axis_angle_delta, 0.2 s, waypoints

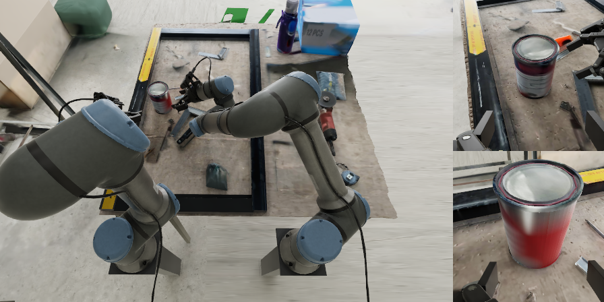R 661 213 83, 25 78 -58, 95 -30 1, 87. L 511 361 187, 77 -28 -58, -34 -94 0, 88. Camera -129 -24 961, 50 0 -86, 1 -100 1

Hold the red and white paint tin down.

right position: 0.9 3.3 -4.0; rotation: 0.06 0.74 -0.67 0.8
left position: 2.4 -0.9 -1.7; rotation: -0.76 0.53 -0.38 0.1
